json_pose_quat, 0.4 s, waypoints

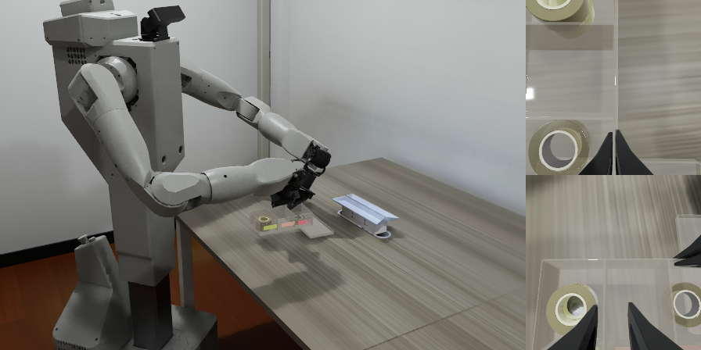R 487 96 145, -44 46 -77, 73 69 0, 24. L 507 195 98, -40 -34 -85, -69 72 3, 2. Camera 1060 -1587 901, -33 88 -34, 94 35 0
{"right": {"position": [0.487, 0.096, 0.145], "rotation": [0.314, -0.372, -0.863, -0.134], "gripper": 0.024}, "left": {"position": [0.507, 0.195, 0.098], "rotation": [0.261, 0.361, -0.891, 0.087], "gripper": 0.002}}

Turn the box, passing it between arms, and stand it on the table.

{"right": {"position": [0.485, 0.096, 0.141], "rotation": [0.312, -0.373, -0.864, -0.131]}, "left": {"position": [0.513, 0.194, 0.105], "rotation": [0.258, 0.361, -0.891, 0.096], "gripper": 0.000}}
